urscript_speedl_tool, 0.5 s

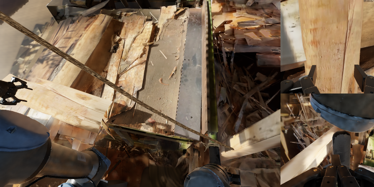R 217 615 14, 44 89 11, -89 41 20, 0. L -683 568 382, 13 95 28, 36 -31 88, 62. Camera 861, -10 85 52, 99 12 0

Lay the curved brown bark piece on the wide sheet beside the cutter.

speedl(in_tool([0.000, 0.000, 0.000, 0.00, 0.00, 0.00]), a=5) # right
rq_move(255) # right
speedl(in_tool([-0.136, 0.351, 0.211, 0.22, -0.16, 0.30]), a=5) # left
rq_move(74) # left
